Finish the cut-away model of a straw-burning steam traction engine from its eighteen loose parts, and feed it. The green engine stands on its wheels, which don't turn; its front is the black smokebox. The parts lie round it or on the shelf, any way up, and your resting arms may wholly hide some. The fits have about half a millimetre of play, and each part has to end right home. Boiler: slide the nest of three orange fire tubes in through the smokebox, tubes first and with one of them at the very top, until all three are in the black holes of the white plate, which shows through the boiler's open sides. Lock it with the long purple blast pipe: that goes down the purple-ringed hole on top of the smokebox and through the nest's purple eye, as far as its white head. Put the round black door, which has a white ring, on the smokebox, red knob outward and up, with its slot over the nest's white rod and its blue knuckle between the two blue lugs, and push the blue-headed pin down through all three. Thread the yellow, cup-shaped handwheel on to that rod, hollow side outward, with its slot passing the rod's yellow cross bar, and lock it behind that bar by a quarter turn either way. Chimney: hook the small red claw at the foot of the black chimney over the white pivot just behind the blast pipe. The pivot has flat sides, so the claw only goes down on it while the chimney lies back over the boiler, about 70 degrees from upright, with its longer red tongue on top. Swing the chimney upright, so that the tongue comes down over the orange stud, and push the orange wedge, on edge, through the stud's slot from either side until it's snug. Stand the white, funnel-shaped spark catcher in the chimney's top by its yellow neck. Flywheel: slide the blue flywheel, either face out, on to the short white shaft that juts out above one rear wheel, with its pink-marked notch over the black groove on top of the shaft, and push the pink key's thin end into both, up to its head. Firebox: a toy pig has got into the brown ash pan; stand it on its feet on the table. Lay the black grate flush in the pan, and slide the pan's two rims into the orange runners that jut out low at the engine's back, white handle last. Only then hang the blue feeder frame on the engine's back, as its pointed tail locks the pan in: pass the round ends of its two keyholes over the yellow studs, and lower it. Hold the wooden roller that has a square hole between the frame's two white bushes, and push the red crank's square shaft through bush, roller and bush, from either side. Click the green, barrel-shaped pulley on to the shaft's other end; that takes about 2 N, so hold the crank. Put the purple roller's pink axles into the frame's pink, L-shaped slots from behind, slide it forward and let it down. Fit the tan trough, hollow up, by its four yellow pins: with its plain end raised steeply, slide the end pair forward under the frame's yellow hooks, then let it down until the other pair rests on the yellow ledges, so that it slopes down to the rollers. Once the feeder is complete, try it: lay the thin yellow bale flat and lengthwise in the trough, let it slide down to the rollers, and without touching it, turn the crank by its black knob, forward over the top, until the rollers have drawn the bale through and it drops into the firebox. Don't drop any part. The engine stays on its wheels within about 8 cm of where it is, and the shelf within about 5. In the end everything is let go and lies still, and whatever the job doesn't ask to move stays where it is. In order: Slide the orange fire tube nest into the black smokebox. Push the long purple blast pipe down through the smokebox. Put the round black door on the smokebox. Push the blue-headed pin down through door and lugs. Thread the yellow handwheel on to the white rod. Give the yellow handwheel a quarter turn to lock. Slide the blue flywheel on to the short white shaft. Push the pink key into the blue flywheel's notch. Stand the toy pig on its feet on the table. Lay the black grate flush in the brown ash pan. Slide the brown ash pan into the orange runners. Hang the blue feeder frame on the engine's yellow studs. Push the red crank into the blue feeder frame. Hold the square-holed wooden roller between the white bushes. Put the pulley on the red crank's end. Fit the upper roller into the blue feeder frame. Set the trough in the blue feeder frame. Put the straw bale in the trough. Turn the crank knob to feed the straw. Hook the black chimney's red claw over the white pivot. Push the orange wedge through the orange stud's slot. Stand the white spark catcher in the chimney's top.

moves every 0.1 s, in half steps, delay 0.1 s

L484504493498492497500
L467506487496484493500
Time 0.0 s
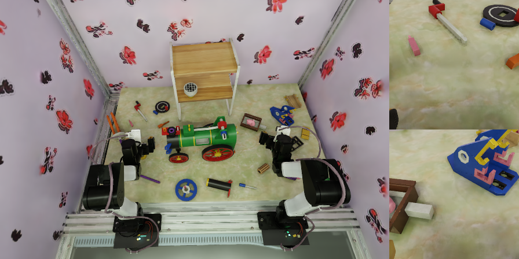C558 R596722383521542588597501477094 L429723379495545589600499506093

L443508478494474490460
L423506468495464487460
L441502474497472490460
L446496476499474491481
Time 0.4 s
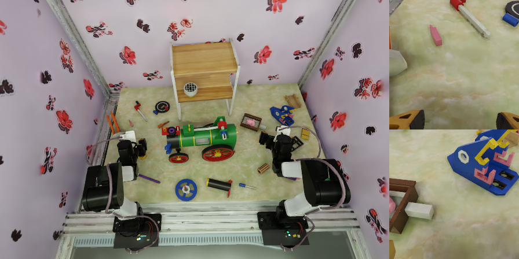C558 R596722383521542588597501477094 L420725376485548587598495519045

L450494478499476491490
L445494477499474491500
L459492482500480493500
L469492486501484495500
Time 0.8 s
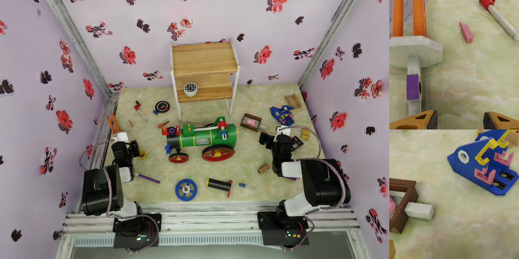C558 R596722383521542588597501477094 L414725374479549585596492528036

L472490488501484495500
L468486489502484496500
L471484489502486496500
L473484493503488498500
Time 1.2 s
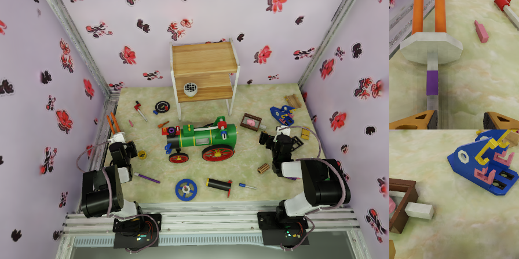C558 R596722383521542588597501477094 L410725372475551583593490535036

L474482495505488497500
L475482496505488497500
L476480498506488499500
L481480499504492500500
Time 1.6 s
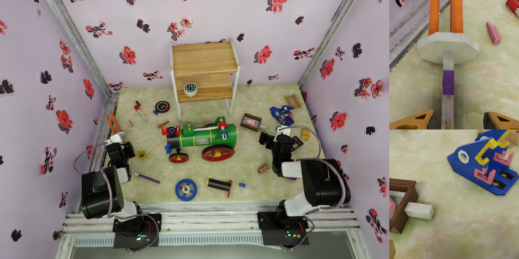C558 R596722383521542588597501477094 L407726371472551581592489539036

L487480501505494501500
L488480503505494501500
L490480503505496501500
L490478503505496501500
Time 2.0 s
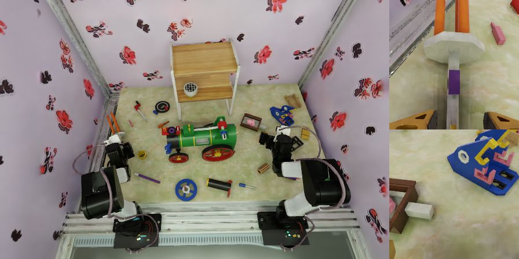C558 R596722383521542588597501477094 L406726370471551581591488539036

L491478505505496501500
L491482505505496501500
L493488504
L496492505
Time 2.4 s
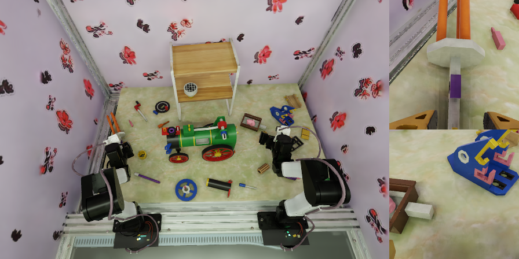C558 R596722383521542588597501477094 L406724370470550581591488540036

L496492505
L499492505
L499494503
hold
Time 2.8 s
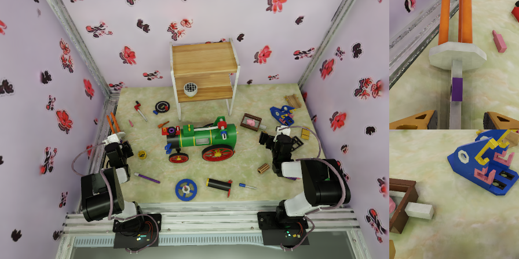C558 R596722383521542588597501477094 L405723371470549582590488541036

hold
hold
hold
hold
L505516481487496501483
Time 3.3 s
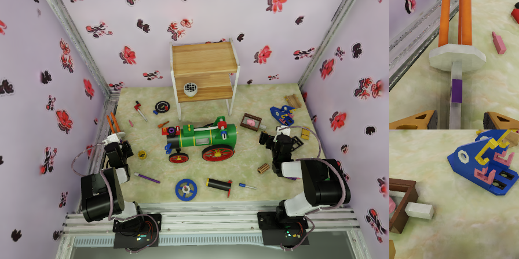C558 R596722383521542588597501477094 L405723371469549582590488541036

L508530463478494502483
L506530464478494502491
L516532456476496503500
L522536450474498504500
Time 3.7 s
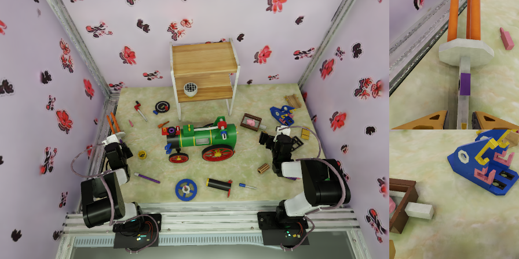C558 R596722383521542588597501477094 L404723367465553578589492545019

L525534448474498506500
L522538450475498505500
L530532452478502506500
L539520452482504506500
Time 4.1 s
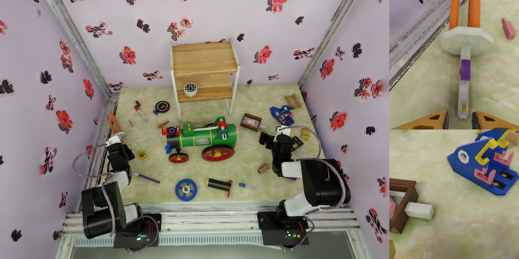C558 R596722383521542588597501477094 L407723364463556574589497546019

L532516460487506505500
L519522470488502503500
L507538473484500500500
L506542475484500500500
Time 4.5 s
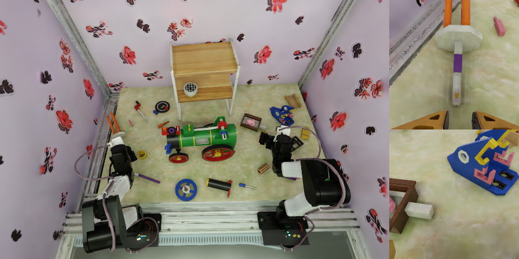C558 R596722383521542588597501477094 L410720361463555575589499545019

L508538479486502499500
L509536481488502500500
L507530484488502500500
L504520491493502500500
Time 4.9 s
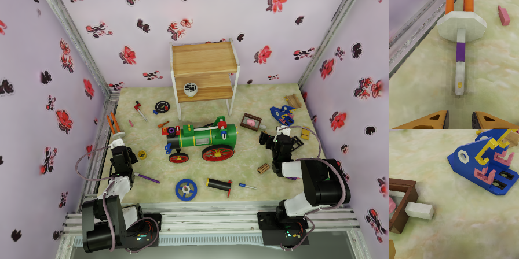C558 R596722383521542588597501477094 L411723359463558573589500545019

L502512496
L502506499
hold
hold
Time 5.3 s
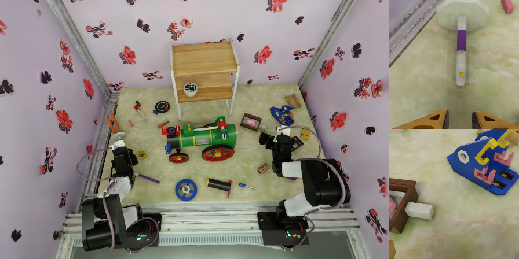C558 R596722383521542588597501477094 L411725358464560572589501545019

hold
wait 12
L491500524507500500500
L482502545513502502500
L477518551507502500500
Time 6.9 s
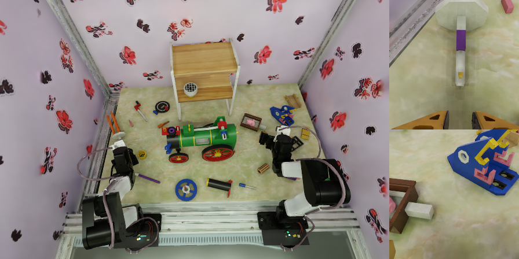C558 R596722383521543588597501477094 L411728360464561571590502544019

L477514551509502499500
L477502551510500501500
L479492552512502500500
L485484541512502500500
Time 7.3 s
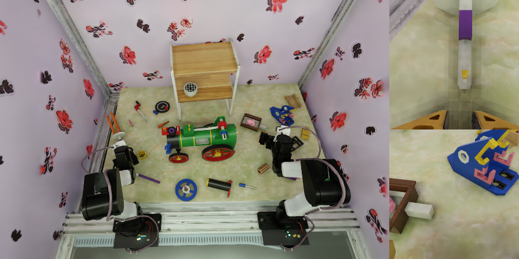C558 R596722383521543588597501477094 L409735363464563569590503544019

L488478530512502500500
L491478524512502500500
L493480520509500499500
L492482518506500499500
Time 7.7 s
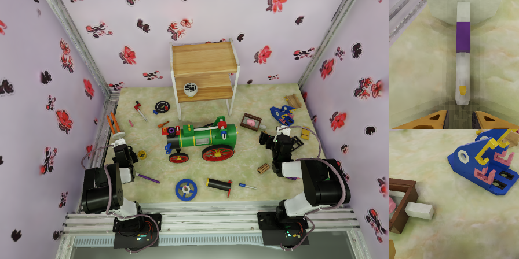C558 R596722383521543588597501477094 L408734365464561570590502544019

L494486517506500499500
L495488515
L494500513
L494508513
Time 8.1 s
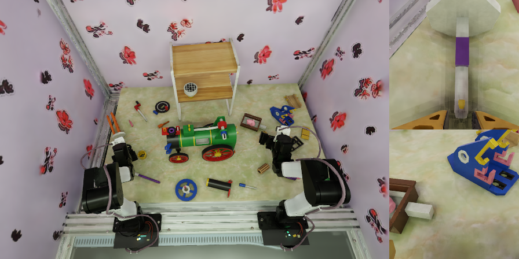C558 R596722383521543588597501477094 L407733367464560572590501544019

L493508516
L494506517
L492504518
L491504519
